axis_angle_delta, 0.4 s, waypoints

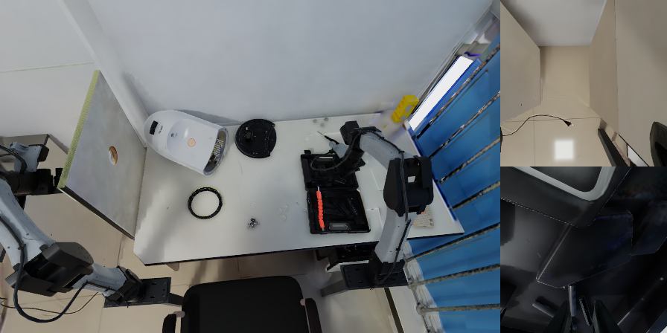R 376 -377 34, -3 -1 -100, 34 -94 0, 17. L 273 568 300, 47 -1 -88, 0 -100 1, 98. Camera -102 15 956, 51 -2 -86, -6 -100 -1

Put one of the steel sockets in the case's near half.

right position: -1.6 4.6 7.1; rotation: 0.01 -0.13 0.99 7.1; gripper: 1.7
left position: 0.0 0.0 0.0
